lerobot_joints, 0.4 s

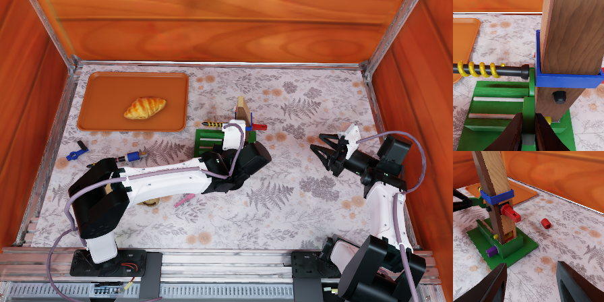R joints -23 61 34 -13 -69 -38, 288 -266 212, 64 73 -24, 75 -66 -2, 42. L joints -65 103 73 -21 -49 -45, 311 -32 174, 86 -4 -52, -4 -100 3, 8. Camera -146 5 957, 48 -2 -88, 0 -100 3
{"right_j1.pos": -23.4, "right_j2.pos": 61.4, "right_j3.pos": 33.9, "right_j4.pos": -13.1, "right_j5.pos": -68.6, "right_j6.pos": -37.9, "right_grip.pos": 46, "left_j1.pos": -64.5, "left_j2.pos": 103.0, "left_j3.pos": 73.5, "left_j4.pos": -21.5, "left_j5.pos": -49.2, "left_j6.pos": -44.9, "left_grip.pos": 9}

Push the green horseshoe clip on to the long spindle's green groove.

{"right_j1.pos": -23.4, "right_j2.pos": 61.4, "right_j3.pos": 33.9, "right_j4.pos": -13.1, "right_j5.pos": -68.6, "right_j6.pos": -37.9, "right_grip.pos": 46, "left_j1.pos": -63.4, "left_j2.pos": 105.1, "left_j3.pos": 75.9, "left_j4.pos": -22.9, "left_j5.pos": -49.2, "left_j6.pos": -43.8, "left_grip.pos": 0}
